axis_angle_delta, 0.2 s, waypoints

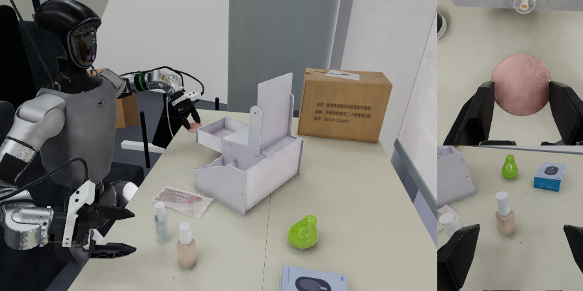R 283 -288 144, 81 50 -31, 50 -86 -7, 80. L 189 319 73, 56 -21 -80, -39 -92 -3, 46. Camera 561 -673 566, -24 85 -48, 96 27 0

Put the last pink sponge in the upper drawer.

left position: 1.6 -0.9 6.2; rotation: -0.64 -0.06 0.76 4.0; gripper: 3.5
